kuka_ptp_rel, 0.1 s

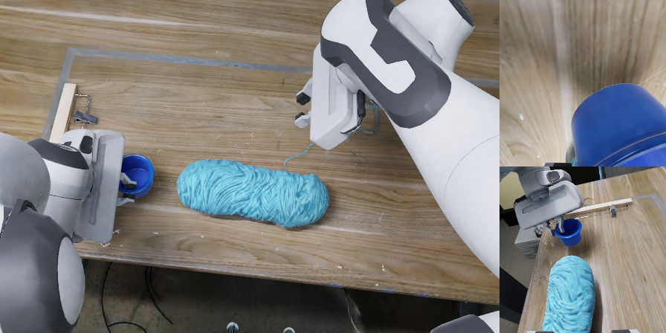R joints 25 10 -12 -118 48 116 -54, 523 -22 269, -18 61 -77, 97 0 -22, 34. L joints -2 11 16 -147 -68 134 33, 411 281 93, 16 -61 -78, 98 1 20, 10. Camera 108 24 1040, 37 4 -93, 10 -100 0

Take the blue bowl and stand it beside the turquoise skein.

R: GRIP(33.9)
L: PTP_REL {A1 0.07, A2 1.19, A3 -0.08, A4 0.44, A5 -0.95, A6 -0.01, A7 1.08}
L: GRIP(0.0)
